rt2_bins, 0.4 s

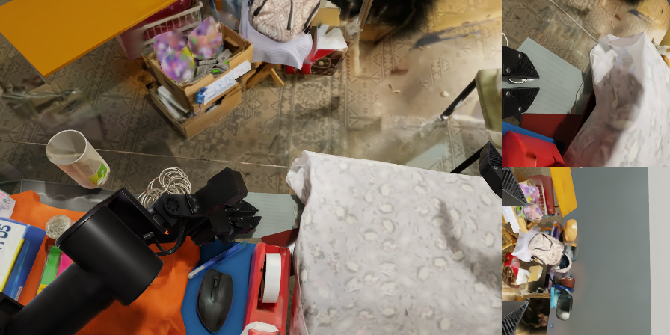R 482 -336 250, 93 26 -26, 27 -96 1, 103. L 381 59 16, 30 -57 -76, -89 -46 0, 11. Camera 169 40 750, 40 4 -91, 9 -100 0

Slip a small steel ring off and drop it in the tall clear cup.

0 128 128 128 128 128 128 0 128 128 129 127 128 128 255
